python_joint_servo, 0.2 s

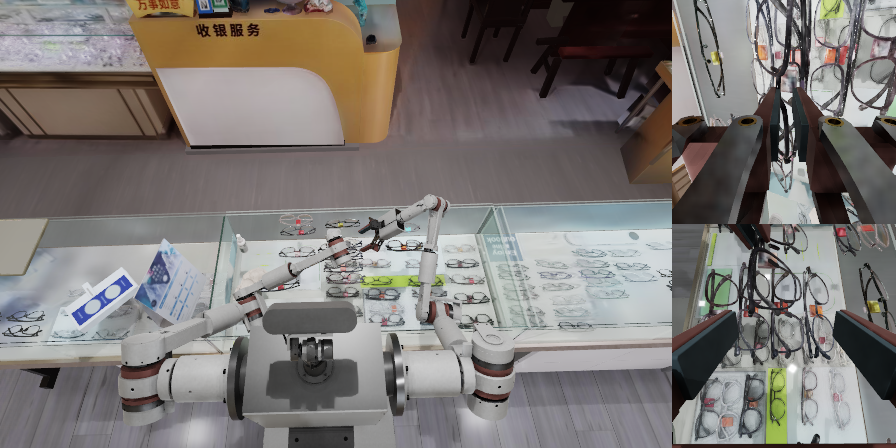R joints 137 -91 -78 -71 36 118 -79, 536 -140 114, -1 66 -75, 100 0 -1, 70. L joints -124 -112 156 -88 -2 112 22, 505 -41 116, 37 -1 -93, -93 1 -37, 9. Camera -165 -45 1338, 54 0 -84, -2 -100 -1
right.servo_j([2.398, -1.594, -1.368, -1.242, 0.634, 2.062, -1.370])
right.gripper.move(0.070)
left.servo_j([-2.159, -1.963, 2.722, -1.535, -0.036, 1.963, 0.383])
left.gripper.move(0.009)

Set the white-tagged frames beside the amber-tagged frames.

right.servo_j([2.379, -1.635, -1.395, -1.294, 0.645, 2.054, -1.320])
right.gripper.move(0.072)
left.gripper.move(0.000)
